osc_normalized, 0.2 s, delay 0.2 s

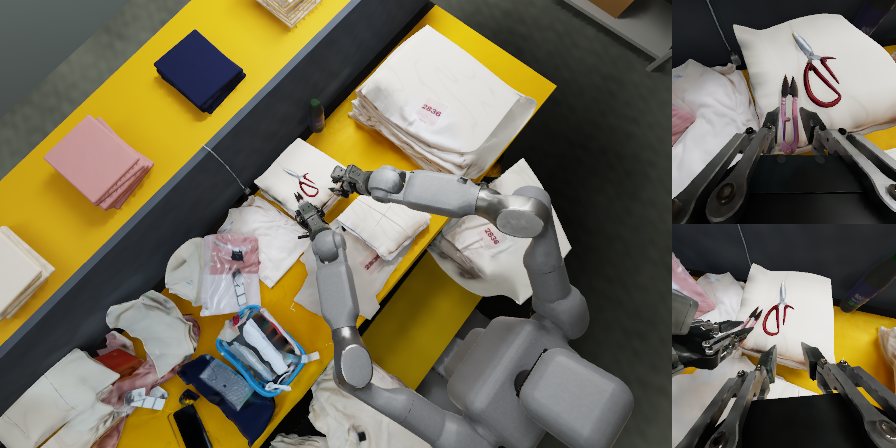R 758 -155 215, 56 12 -82, 30 -95 7, 38. L 802 -44 134, 65 -26 -72, -32 -95 6, 30. Camera 497 142 1428, 13 -16 -98, -77 -63 0

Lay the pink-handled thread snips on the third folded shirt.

[0.000, 0.000, 0.000, 0.000, 0.000, 0.000, 0.13, -0.078, 0.027, 0.107, 0.005, 0.004, -0.001, 0.11]
